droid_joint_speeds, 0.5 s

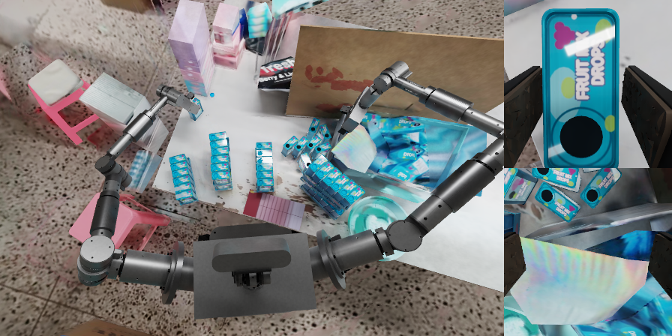R joints 2 23 -8 -95 112 66 -19, 479 -427 287, 3 5 -100, 80 -60 0, 78. L joints 25 84 -43 -40 -67 58 7, 727 233 87, 28 -24 -93, -65 -76 0, 47. Camera -4 -3 1340, 29 -2 -96, -8 -100 0

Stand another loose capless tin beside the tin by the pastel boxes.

[0.00, 0.00, 0.00, 0.00, 0.00, 0.00, 0.00, 0.00, -0.04, -0.11, -0.03, -0.19, 0.02, 0.13, -0.13, 0.41]
